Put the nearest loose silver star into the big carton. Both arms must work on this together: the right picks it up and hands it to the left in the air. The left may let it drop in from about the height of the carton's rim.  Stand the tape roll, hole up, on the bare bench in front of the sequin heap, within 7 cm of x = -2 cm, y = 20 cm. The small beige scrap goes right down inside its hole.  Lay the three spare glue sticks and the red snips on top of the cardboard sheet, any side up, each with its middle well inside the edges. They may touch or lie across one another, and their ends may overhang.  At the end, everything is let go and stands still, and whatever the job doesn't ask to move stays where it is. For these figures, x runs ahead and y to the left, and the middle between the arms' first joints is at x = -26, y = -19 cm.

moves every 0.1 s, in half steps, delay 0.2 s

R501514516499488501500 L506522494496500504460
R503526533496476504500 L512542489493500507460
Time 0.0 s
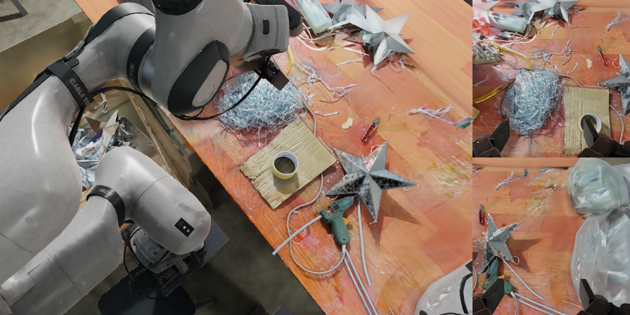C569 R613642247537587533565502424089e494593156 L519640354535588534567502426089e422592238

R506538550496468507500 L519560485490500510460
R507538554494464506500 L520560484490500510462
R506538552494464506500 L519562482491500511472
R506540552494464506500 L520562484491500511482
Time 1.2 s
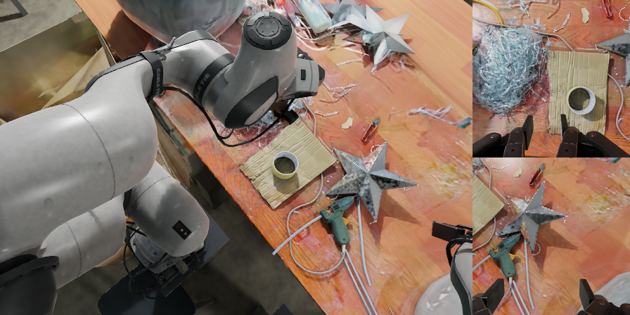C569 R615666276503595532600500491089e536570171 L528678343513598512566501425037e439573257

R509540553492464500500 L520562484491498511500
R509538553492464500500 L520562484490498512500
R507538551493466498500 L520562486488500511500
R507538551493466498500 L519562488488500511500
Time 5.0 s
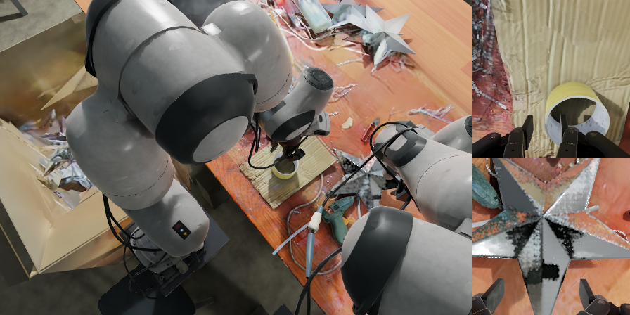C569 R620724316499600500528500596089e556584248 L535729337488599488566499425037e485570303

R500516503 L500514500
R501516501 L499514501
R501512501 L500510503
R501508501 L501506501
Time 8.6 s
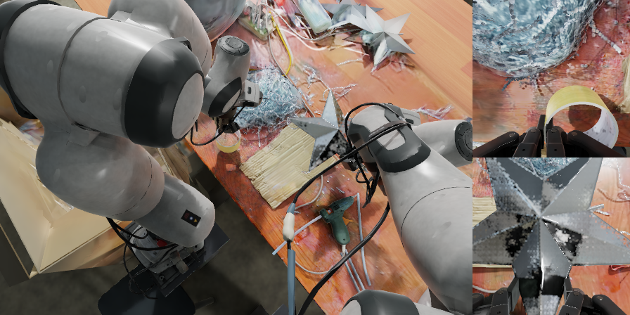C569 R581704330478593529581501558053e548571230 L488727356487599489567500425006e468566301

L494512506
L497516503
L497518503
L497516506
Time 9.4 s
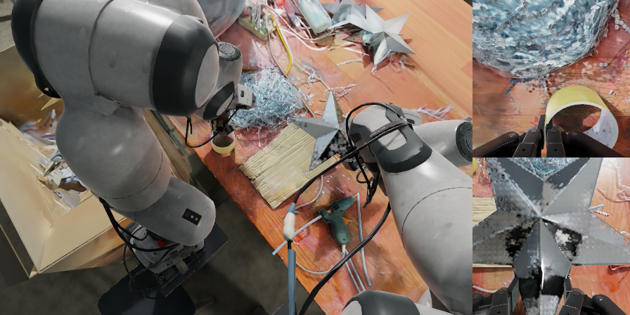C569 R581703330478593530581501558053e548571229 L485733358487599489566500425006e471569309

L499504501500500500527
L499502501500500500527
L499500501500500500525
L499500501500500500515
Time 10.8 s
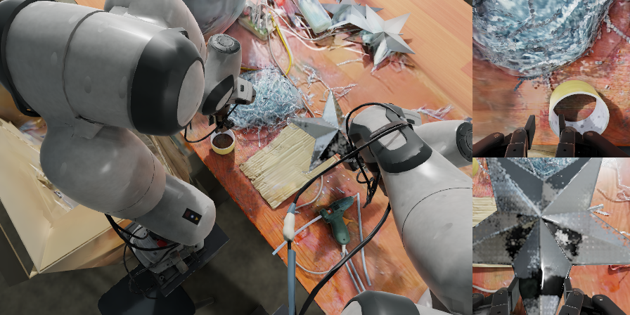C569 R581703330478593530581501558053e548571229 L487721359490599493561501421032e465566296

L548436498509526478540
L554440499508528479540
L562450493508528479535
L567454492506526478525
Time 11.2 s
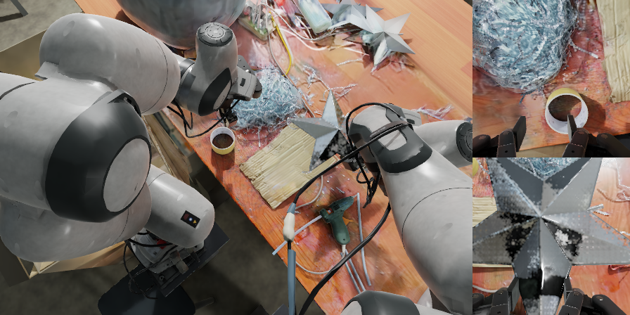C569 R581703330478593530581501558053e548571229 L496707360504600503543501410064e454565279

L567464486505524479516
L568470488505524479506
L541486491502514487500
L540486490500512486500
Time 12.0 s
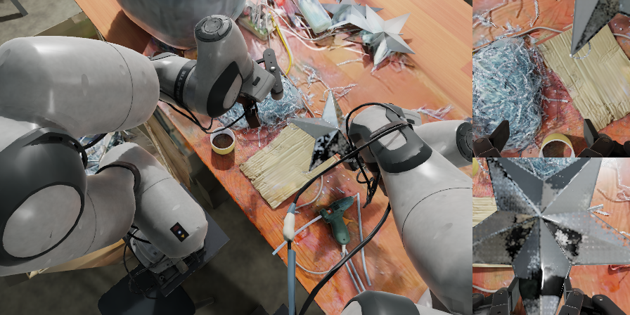C569 R581703330478593530581501558053e548571229 L518695357529596504515500401090e441568275

L547480486500514486500
L543484487499514487500
L551478487500520483500
L544482488498514486500
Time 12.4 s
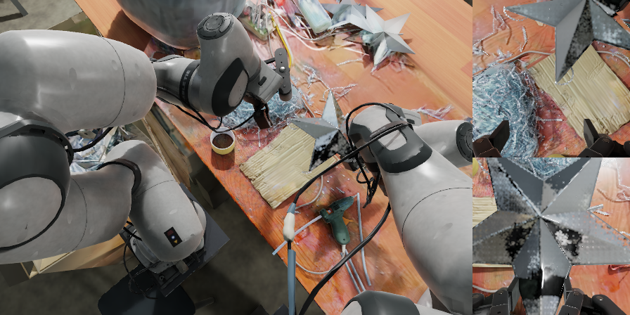C569 R581703330478593530581501558053e548571229 L526692355537593502503501400090e437569278

L543492490498514486500
L551494490498522483500
L547494491496516484500
L536506494496512487500
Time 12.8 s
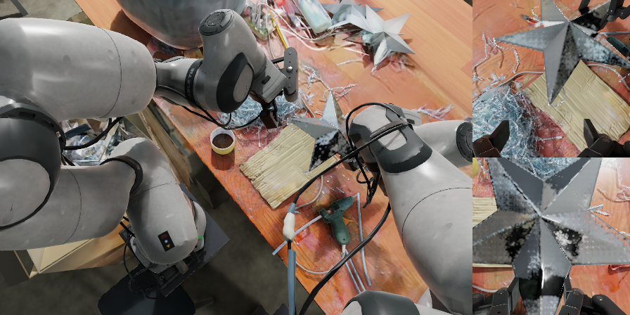C569 R581703330478593530581501558053e548571229 L537688352548588495489500401090e435569284

L533510491498514486500
L543512487496516484500
L527508496499510493500
L518508496497506494500
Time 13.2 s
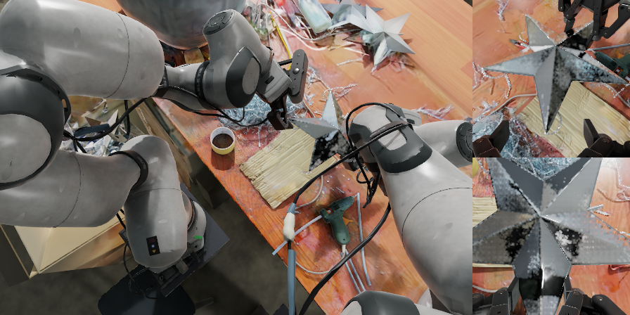C569 R581703330478593530581501558053e548571229 L544690351554583488479500402090e435570294

L514510495497506494500
L516514493496506493500
L514512498497506494500
L514510495497506494500e519498515
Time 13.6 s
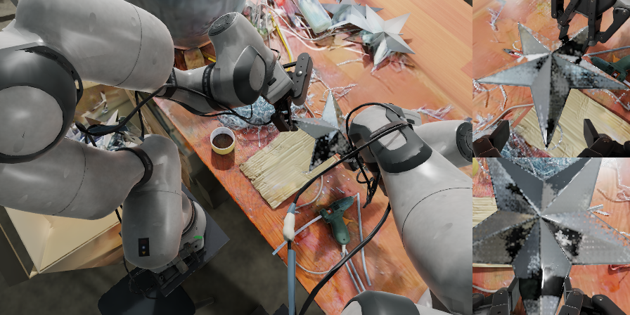C569 R581703330478593530581501558053e548571229 L547692350557581485474500403090e438570300

L513510493499504496500e521496510
L514510495499506496500
L510506496
L504502499
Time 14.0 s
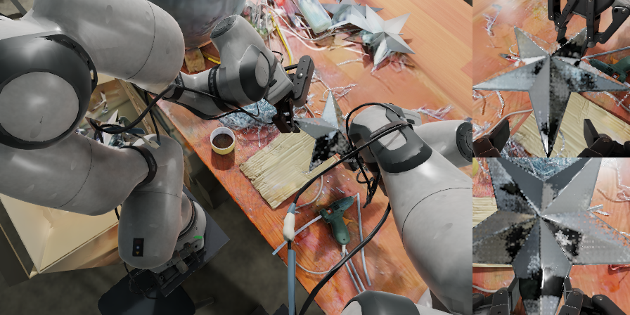C569 R581703330478593530581501558053e548571229 L549694349558579482470500405090e441569303

L502500496
L502500496
L502500496
L502500496
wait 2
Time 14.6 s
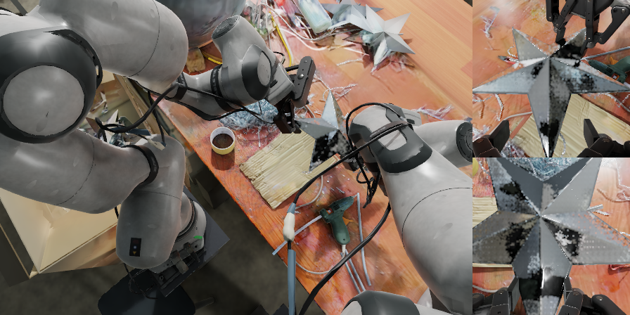C569 R581703330478593530581501558053e548571229 L550694349559579481470500405090e442569304

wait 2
L511510495503500503500
L521520491507498504500
L524530491507498504500
L519528493
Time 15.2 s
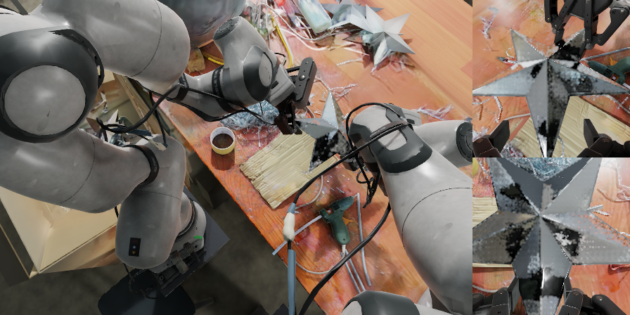C569 R581703330478593530581501558053e548571229 L552696348558580483470501405090e444569305

L513520502
L511512503
L511512500
L508512500
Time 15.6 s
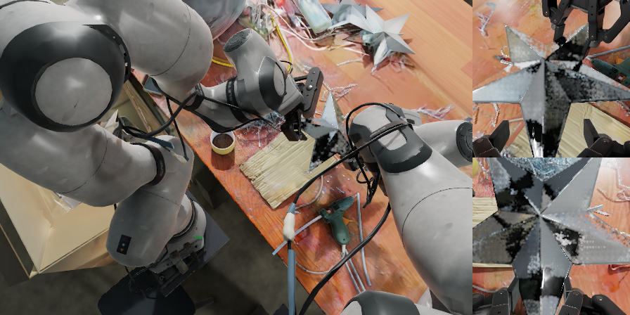C569 R581703330478593530581501558053e548571229 L555700347557580483470502405090e450569309

L510512502
L508512500
L507508502e523496498
L503506503e520496495
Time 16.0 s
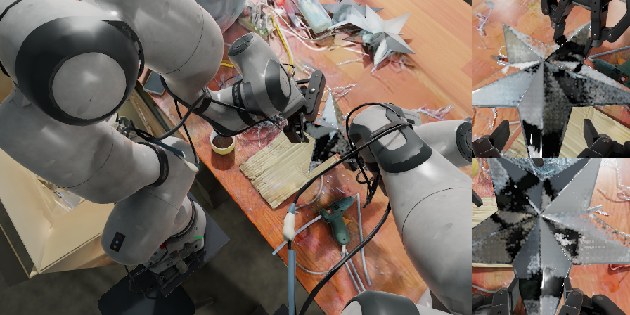C569 R581703330478593530581501558053e548571229 L557703346557580483470502405090e454569310

L503506503
L503502500500500500460
L501502501500500500460
L500500503500500500460
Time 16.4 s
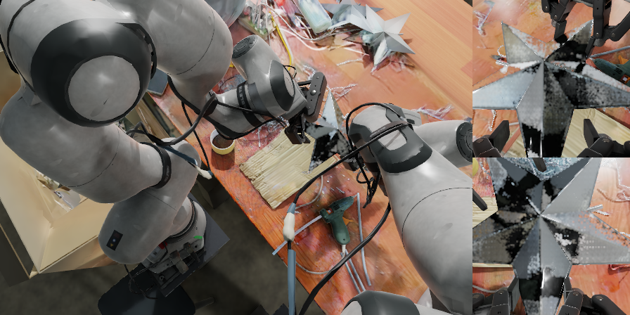C569 R581703330478593530581501558053e548571229 L558704346557580484470502405087e456569310

L500500503500500500460
L501500501500500500460
L500500500500500500460
L501500499500500500460
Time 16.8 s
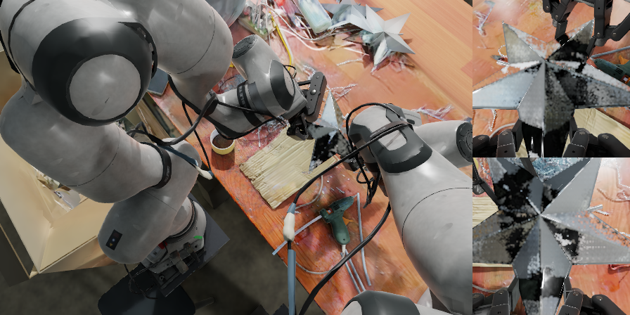C569 R581703330478593530581501558053e548571229 L558704347558580484470502405054e456569310

L501500499500500500460
R499498501500500500537 L501500499500500500460
R499498501500500500537
R504478496500500500537
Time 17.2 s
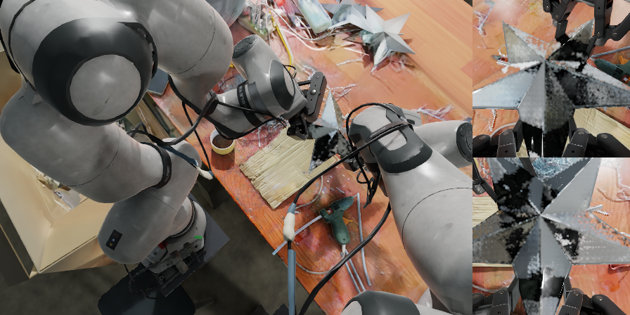C569 R581703330478593530581501558052e548571229 L558704347557580484470502405054e457569310

R510460488500500500529
R521456461496504498520
R523468440493510496511
R520502434490516493460 L478498515
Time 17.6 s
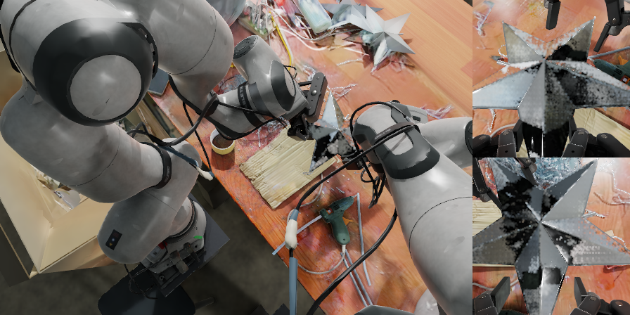C569 R583696327478593530582501557087e548569224 L558704346557580484470502405054e456569310

R516524438490520493460 L460496527
R519540441489520494460 L443494532
R518538444490518495460 L443490530
R516532444492518494463 L440490527500496503490
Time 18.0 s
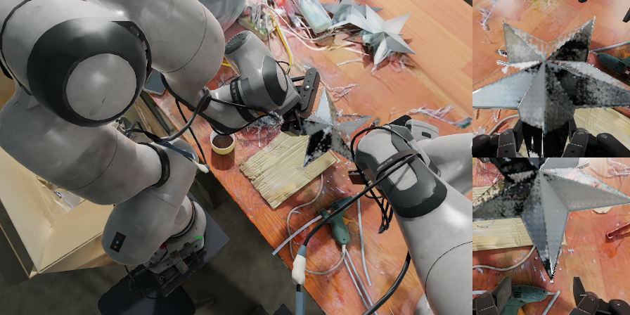C569 R586700314486596525589501545066e547567216 L551703352558580484470502405054e452569308

R516534441492518494473 L438490525500494503490
R516536441489518494482 L436490520500492503490
R517534442490518495492 L434490518498490504490
R518534444490518495500 L433488517500488506490
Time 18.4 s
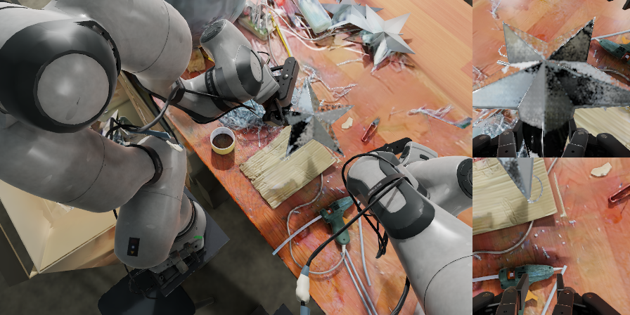C569 R589706303491597521594501533029e548566214 L538702358557581487475502403054e444569303

R516536441490518495500 L436488517500488506490
R517536442489520497500 L435488515501488504490
R516536444489520497500 L435488515500488503490
R516542447489520497500 L435488515498488504490
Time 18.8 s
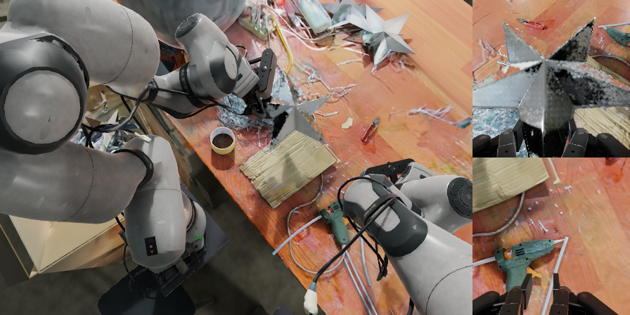C569 R592713291496599514598501519029e549567214 L524700362555583492484501401054e437569295

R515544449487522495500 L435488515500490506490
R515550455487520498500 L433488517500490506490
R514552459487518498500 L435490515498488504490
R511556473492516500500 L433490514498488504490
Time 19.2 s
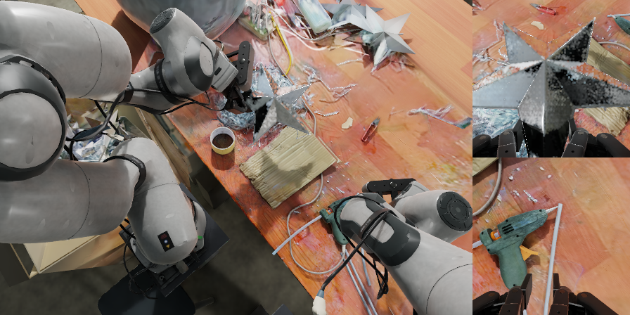C569 R594722280499600506600501503029e551568219 L510698367553585497493501400054e433570286

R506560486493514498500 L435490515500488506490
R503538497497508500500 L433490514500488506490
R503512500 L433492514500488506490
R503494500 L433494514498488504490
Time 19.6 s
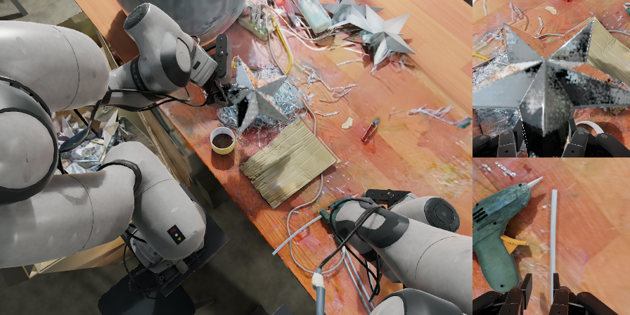C569 R595733276500600500600500493029e553571227 L495696370550587502503500400054e432571278

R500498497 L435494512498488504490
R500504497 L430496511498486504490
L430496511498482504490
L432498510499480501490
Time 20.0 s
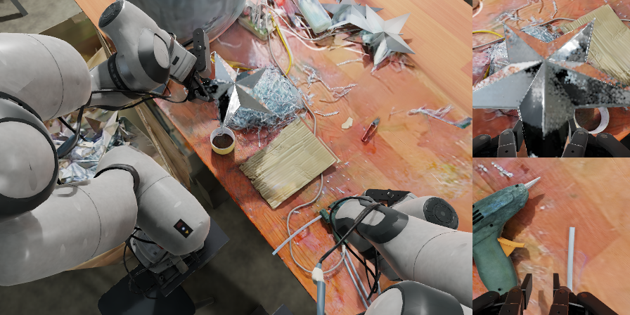C569 R595732277499600501600501493029e553572228 L481695373547588506513500401054e433571273

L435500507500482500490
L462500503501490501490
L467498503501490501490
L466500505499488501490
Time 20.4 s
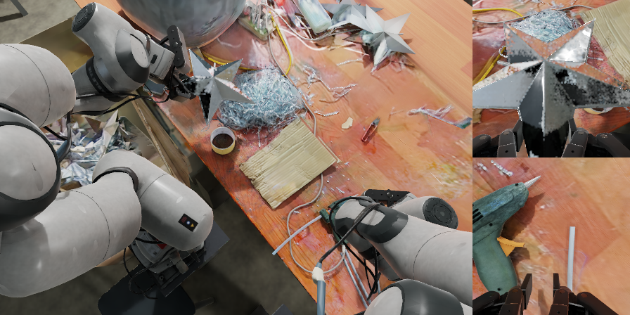C569 R595733277499600501600501493029e553572229 L468695375545588512525500403054e434571269

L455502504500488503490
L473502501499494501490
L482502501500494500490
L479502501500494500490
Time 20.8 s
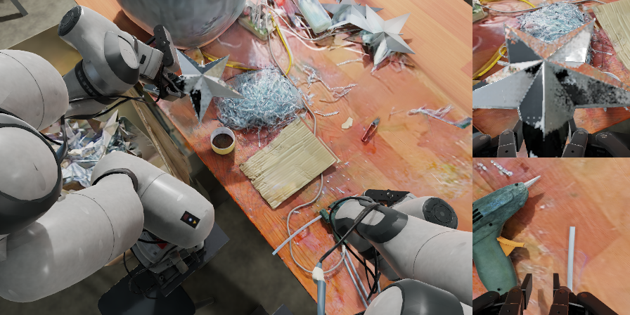C569 R595733277499600501600501493029e553572229 L462695376544589515533500406054e435571268

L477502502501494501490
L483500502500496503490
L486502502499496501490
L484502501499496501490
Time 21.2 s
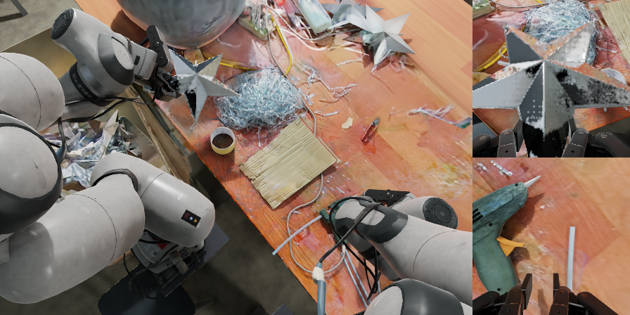C569 R596733277499600501600501493029e553572229 L458696376543589517537500407054e435571267

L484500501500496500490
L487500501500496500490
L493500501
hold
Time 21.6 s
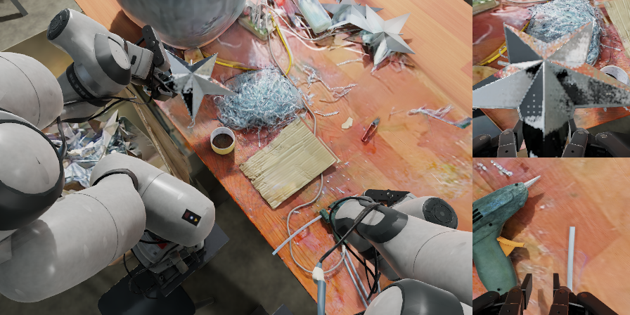C569 R596733277499600501600501493029e553572229 L455696377542589518540499408054e435571267

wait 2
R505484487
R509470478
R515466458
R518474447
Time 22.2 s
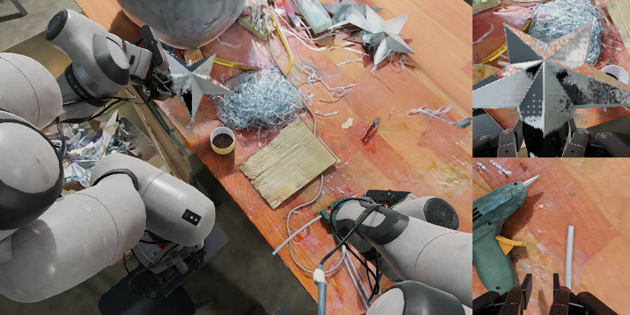C569 R597730275500600501600500493029e553571226 L455696377542589518540499408054e435571267

R523496443
R521504447
R511506471
R506516483500498500500
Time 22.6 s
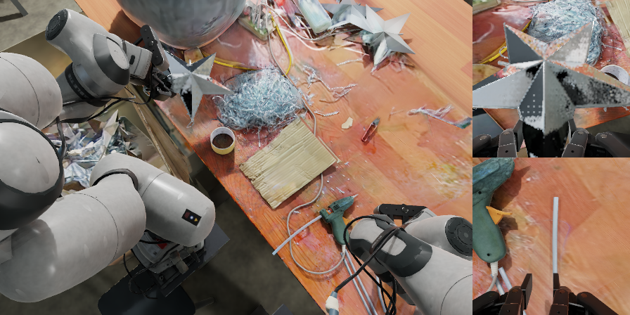C569 R601728264499600501600501493029e554568219 L455696377542589518540499408054e435571267

R505524487
R507530485
R506520489
R501514499
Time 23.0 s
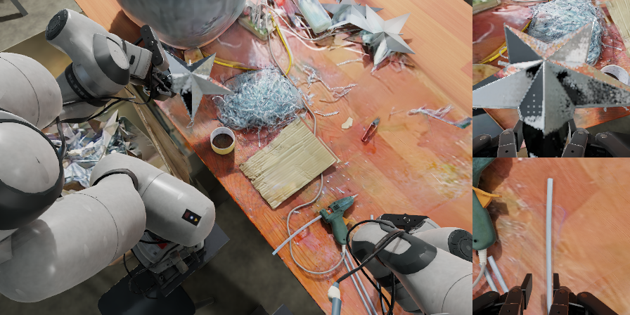C569 R603732260500600500600500494029e556570221 L455696377542589518540499408054e435571267

R500514500
R500516500
R500516500
R500514500
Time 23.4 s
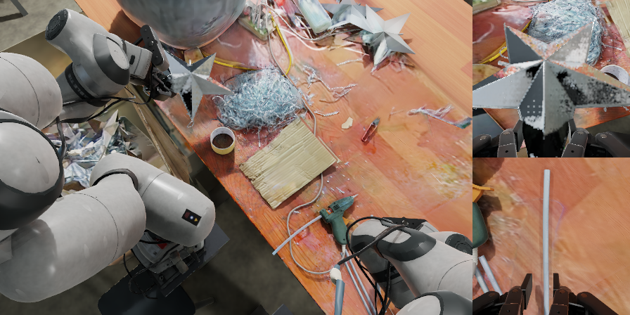C569 R603735259499600500600501494029e558571225 L455696377542589518540499408054e435571267

R501510501
R501506501
R500504500
R499504499501500499471
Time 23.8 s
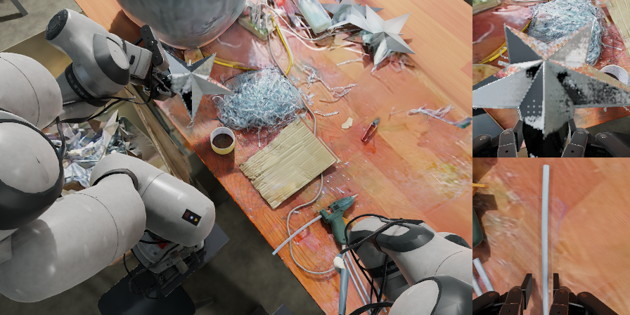C569 R603737260499600500600501494029e559573228 L455696377542589518540499408053e435571267

R500502500501500499471
R500500500500500500474
R500500500500500500484
R500500500500500500493
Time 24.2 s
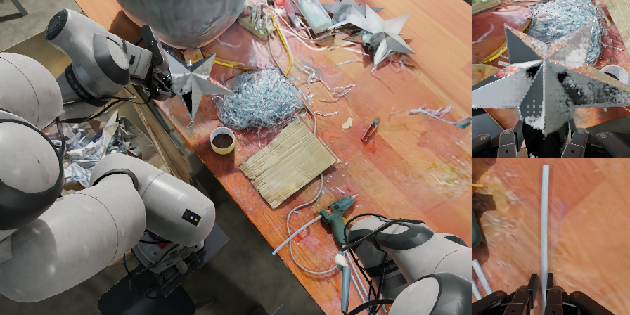C569 R603738260500600501600500494007e559573229 L455696377542589518540499408053e435571267

R499500499500500500494
R499500499500500500494
R500476500 L477504497500494500490
R500454500 L455506493500490500490
R487434510500510500494 L439508488501488501490
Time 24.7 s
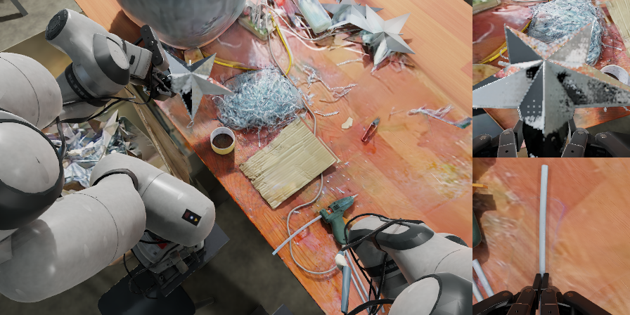C569 R604737259500600501600500494006e558572225 L454696377542589518541499409053e435571267

R480434516500516500494 L444508490499488501490
R481450515500512500494 L458506493499492501490
R474466528499514501494 L451508494499490501490
R466478540500520500494 L439508491500486500490
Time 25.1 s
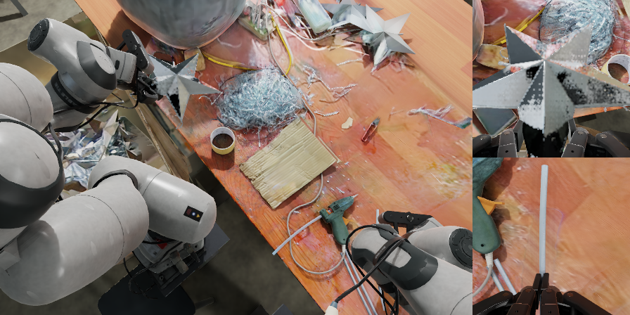C569 R601724263500600502599500486006e553567214 L443698375539589522549499413053e436571266

R455488557500518500494 L428512488500484500490
R456494553500514500494 L431512488500486500490
R459500550500514500494 L432510493499486501490
R459500553500514500494 L432510493499486501490
